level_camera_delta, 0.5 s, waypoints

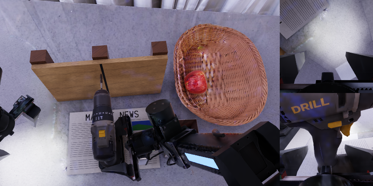R -85 615 107, -93 29 -22, -15 24 96, 83. L -288 569 136, 0 100 -7, -52 -6 -85, 83. Camera 709, 1 91 42, 100 -1 0

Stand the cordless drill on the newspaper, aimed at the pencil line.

R522499501497540482501 L500500500500500500501
